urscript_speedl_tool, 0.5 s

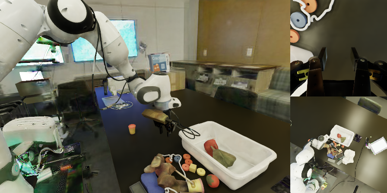R 83 448 694, 6 99 11, -76 -3 65, 45. Camera 557, -2 31 95, 100 6 0

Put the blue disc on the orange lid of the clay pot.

speedl(in_tool([0.001, -0.112, 0.019, 0.35, -0.24, 0.48]), a=5)
rq_move(127)
